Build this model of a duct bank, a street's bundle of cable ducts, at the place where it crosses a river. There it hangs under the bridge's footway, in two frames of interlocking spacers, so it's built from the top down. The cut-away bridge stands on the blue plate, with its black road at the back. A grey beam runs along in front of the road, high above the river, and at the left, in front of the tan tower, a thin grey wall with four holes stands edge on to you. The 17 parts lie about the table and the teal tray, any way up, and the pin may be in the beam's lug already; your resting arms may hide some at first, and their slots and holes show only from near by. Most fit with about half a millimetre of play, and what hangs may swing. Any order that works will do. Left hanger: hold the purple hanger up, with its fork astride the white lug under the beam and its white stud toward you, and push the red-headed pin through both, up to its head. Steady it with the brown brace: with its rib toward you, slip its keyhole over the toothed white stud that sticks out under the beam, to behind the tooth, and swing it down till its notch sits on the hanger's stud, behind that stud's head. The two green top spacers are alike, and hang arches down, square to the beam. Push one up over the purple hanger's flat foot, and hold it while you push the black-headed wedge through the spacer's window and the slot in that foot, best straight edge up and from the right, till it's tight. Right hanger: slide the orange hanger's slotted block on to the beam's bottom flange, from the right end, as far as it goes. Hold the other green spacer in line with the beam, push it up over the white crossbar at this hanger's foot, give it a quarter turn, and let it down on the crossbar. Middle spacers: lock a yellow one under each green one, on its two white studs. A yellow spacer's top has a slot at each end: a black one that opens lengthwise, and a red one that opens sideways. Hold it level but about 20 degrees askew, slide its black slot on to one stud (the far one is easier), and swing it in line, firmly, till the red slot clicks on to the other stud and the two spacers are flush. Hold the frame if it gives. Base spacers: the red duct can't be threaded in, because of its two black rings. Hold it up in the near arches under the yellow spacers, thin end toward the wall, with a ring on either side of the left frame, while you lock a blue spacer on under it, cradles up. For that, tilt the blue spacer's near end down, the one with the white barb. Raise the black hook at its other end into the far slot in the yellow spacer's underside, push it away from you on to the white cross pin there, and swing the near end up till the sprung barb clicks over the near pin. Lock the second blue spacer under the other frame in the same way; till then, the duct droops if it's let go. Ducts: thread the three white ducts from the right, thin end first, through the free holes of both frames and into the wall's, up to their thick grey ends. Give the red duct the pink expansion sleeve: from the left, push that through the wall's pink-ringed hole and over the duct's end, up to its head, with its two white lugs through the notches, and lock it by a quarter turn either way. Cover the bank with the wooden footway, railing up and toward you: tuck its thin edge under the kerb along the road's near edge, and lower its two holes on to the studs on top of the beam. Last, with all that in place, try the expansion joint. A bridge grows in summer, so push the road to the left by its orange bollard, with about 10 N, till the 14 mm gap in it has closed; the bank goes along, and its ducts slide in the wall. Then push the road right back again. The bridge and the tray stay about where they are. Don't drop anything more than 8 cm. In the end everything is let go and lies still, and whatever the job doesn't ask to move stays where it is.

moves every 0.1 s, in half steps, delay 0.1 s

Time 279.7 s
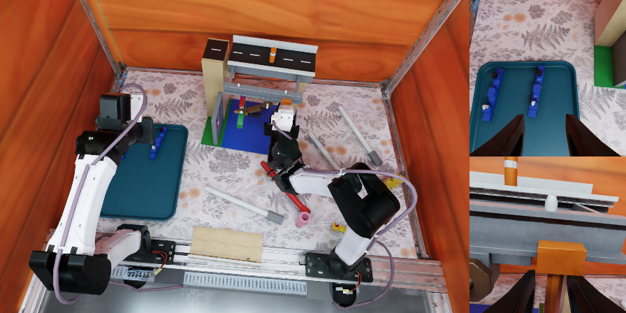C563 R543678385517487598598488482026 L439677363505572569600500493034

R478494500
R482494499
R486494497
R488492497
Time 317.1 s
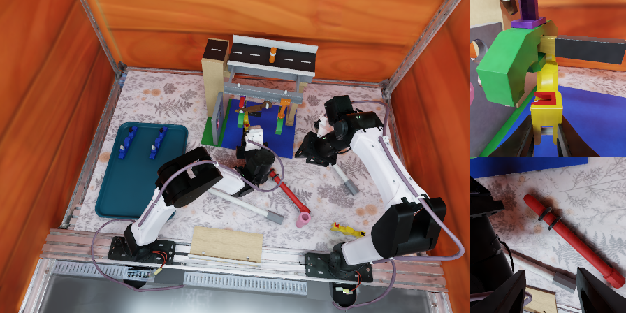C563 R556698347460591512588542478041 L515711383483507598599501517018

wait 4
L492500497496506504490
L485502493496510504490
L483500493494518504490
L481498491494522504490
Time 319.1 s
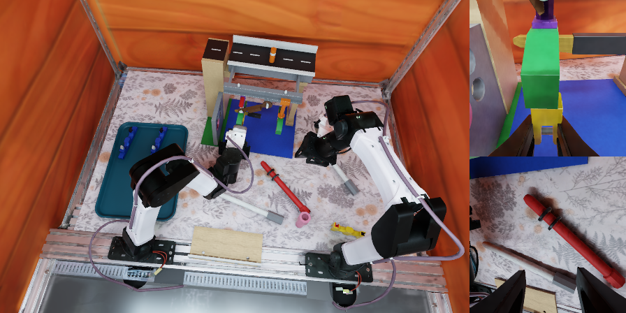C563 R556698347460591512588542478041 L509710382520511597598502479018

L488496499500510502490
L488496499500506502490
L492502501498500502490
L496508500496496504490
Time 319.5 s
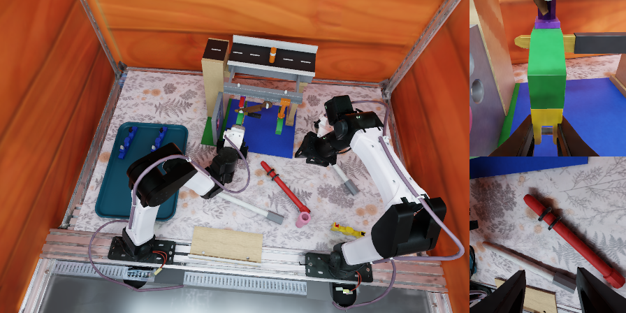C563 R556698347460591512588542478041 L508710382523511597597502476018

L496508500496496504490
L502506498498490502490
L508506495498486502490
L510504495498484500490
L516502495500482498490
L520502494502484498490
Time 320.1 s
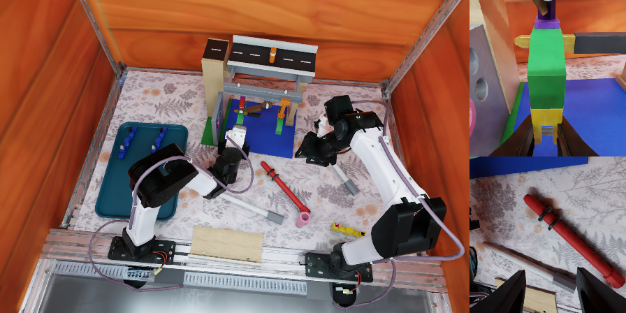C563 R556698347460591512588542478041 L508710382517512598598503482018

L516502495502488498490
L512500495502494498490
L508500495
L510500495
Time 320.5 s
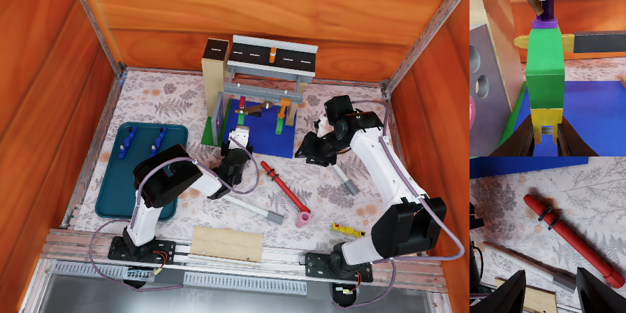C563 R556698347460591512588542478041 L509710382512511599599503487018

L510500495
L510500495
L510502495
L508500495
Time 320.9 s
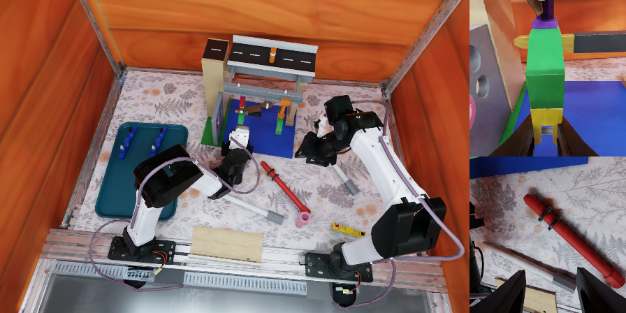C563 R556698347460591512588542478041 L509710382511511599599503488018

L504500498
L504500498
L504500498
R504502496498504500500 L498494496502508498490
R509506491496510500500 L491488493504516496490
R522514476492524499508 L489488493506516496490
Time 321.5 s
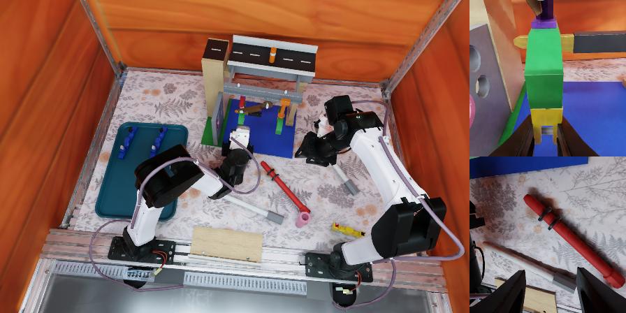C563 R556698347460591512588542478041 L510710382511511599599503489018

R535522463488538499508 L493488491504516496490
R552530450482556497509 L493488493504510500531
R564536445480570496505 L493488493502508500531
R573546430471580492500 L491490491502506502525
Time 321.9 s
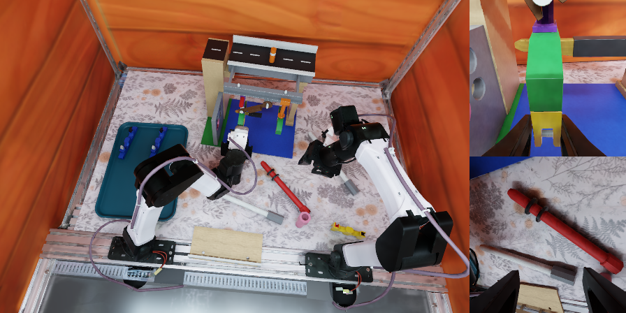C563 R561701339461591512583540461051 L510709382515508598599500485035

R576550418467586491500 L491502491498506506500
R577552415465588491500 L491510489497506508500
R579550415465590491500 L493516489495504508500
R580550417465590491500 L490512477495498506500
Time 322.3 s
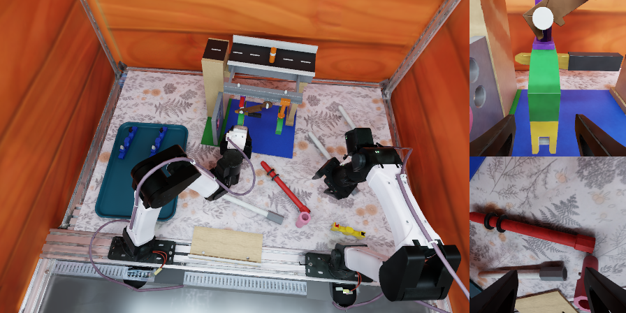C563 R572707328469594515561532427053 L510707381518506598598499482048

R577552411463588491500 L485508465496494504500
R575552406461588493500 L484508449496494502500
R572552400459586493500 L485510439496494502500
R570550402461584493500 L486510453496494502500
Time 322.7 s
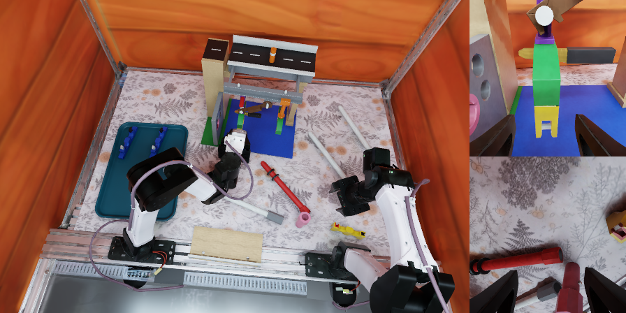C563 R584714317478596515523520405053 L509707376519507598598500481048

R566550404463580495500 L486510473496492502500
R555544417467568495500 L485510489496490502500
R546538426470558496500 L485514493496490502500
R532528443476540498500 L490518495494492504500
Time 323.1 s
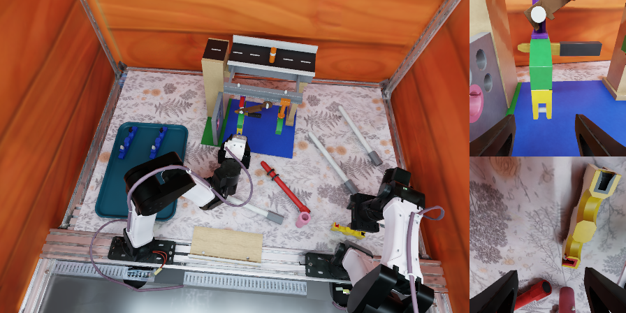C563 R595721306485598512483509402053 L509707372520507598598501480048

R522520454480528498500 L494524496493492507500
R509514467484516499500 L496524496493492507500
R502510474486508499500 L496524496493492507500
R500510476486506501500 L496522496493494507500
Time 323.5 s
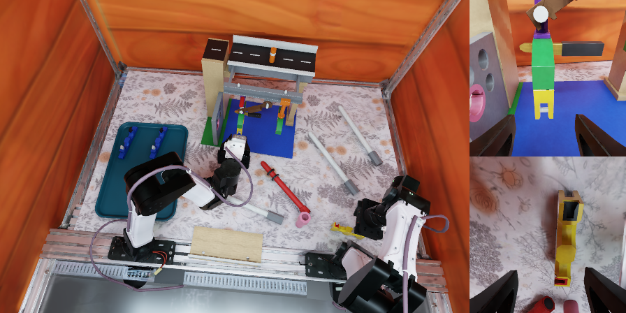C563 R599723303488599509471505405053 L508707372519508598598501481048

R498510476488506501500 L496522496494494504500
R498510478488506501500 L496522496494494504500
R498510478488506501500 L498520496494494504500
R498506480490504501500 L498518498494496504500
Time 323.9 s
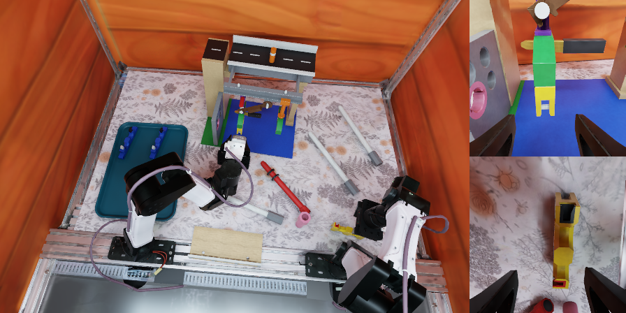C563 R599723302488599508470504405053 L508707372518509598598501482048

R497504484490504503500 L498514500
R495502488492502503500 L500508502
R495502490494500502500 L500504502
R496502494 L502502502
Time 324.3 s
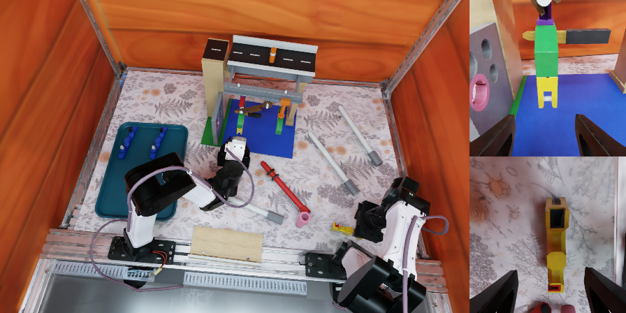C563 R599724301489599506468502405053 L508709372516511598599503484048

R496500498
hold
hold
hold
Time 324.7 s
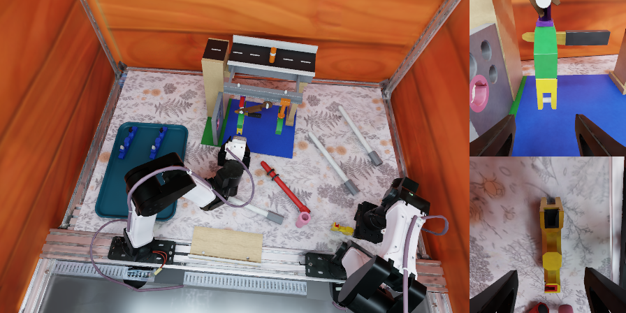C563 R599724300488599504468500405053 L508709372516511598599502484048

hold
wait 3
R494504504502500504500
R489508509504498506500
R487520509504498506500
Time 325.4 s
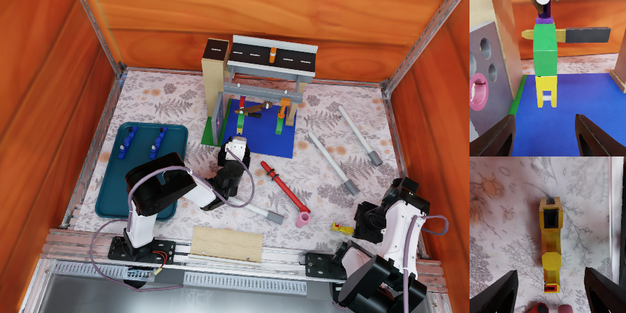C563 R599724299488599503468499405053 L508709372516511598599503484048

R487528509506498505500
R491532513508500503500
R498530520510500501500
R500526524512500499500
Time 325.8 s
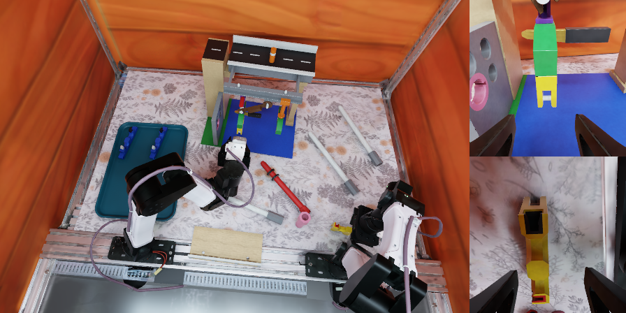C563 R597728297486599500468496405053 L508709372516511598599503484048

R500524526512500499500
R502522526512500499500
R504522524512500499500
R504516524512500499500
